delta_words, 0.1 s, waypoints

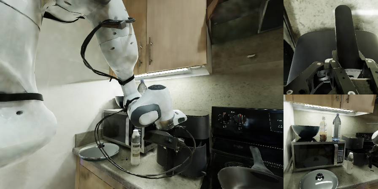R 152 245 566, 28 87 42, -82 -1 58, 35. Camera 377, 0 -5 100, 100 -2 0

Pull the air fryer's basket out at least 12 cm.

R right 3 up 2 near 4 tipaway 0 close 35
